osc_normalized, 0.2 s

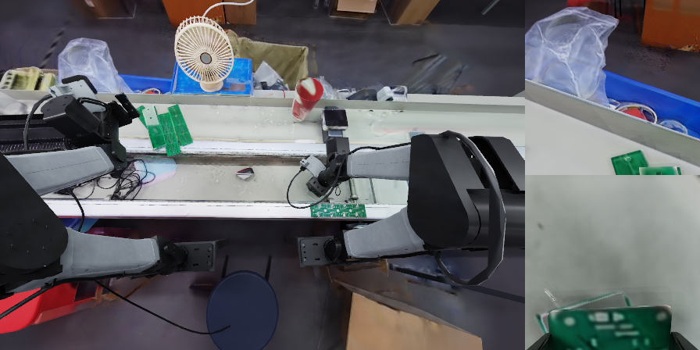R 230 -234 -71, 9 5 -99, 66 -75 2, 58. L 433 424 148, 88 39 -26, 41 -91 0, 98. Camera 63 -1 559, 31 -4 -95, -4 -100 3

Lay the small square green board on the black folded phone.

[0.000, 0.000, 0.000, 0.000, 0.000, 0.000, -0.12, 0.000, 0.000, 0.000, 0.000, 0.000, 0.000, -1.00]
